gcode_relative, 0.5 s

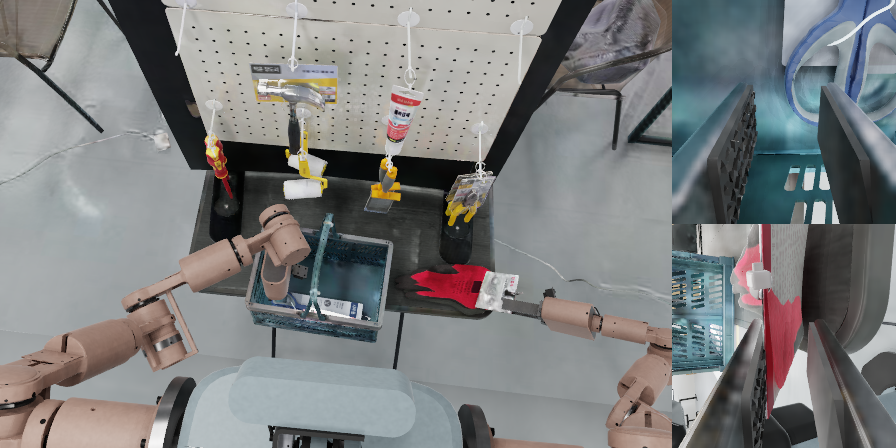R 394 -392 57, 25 86 -44, 1 -46 -89, 16. L 396 137 55, -10 1 -100, -99 4 10, 25. Camera -27 -12 1422, 40 3 -92, 9 -100 1

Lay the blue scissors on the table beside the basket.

T1 G91 G1 X-2.6 Y-9.0 Z3.8 A-0.2 B0.0 C0.0 S27.0
T2 G91 G1 X-1.7 Y-1.6 Z-6.8 A-0.4 B0.3 C-0.5 S21.0
